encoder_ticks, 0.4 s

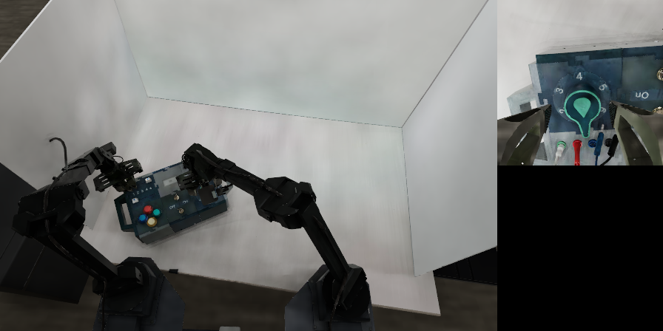R joints 51 39 -23 0 75 -151, 317 119 125, -2 -2 -100, -38 92 -1, 62. L joints 20 8 32 -13 51 1, 321 372 117, 5 -15 -99, -45 88 -15, 9. Camera -98 -33 995, 51 1 -86, 3 -100 1
2631,2489,1791,2043,2897,327,62,2276,2140,2413,1903,2623,2055,9

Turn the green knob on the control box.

2632,2367,1818,2045,2968,323,68,2281,2000,2411,1925,2749,2030,68
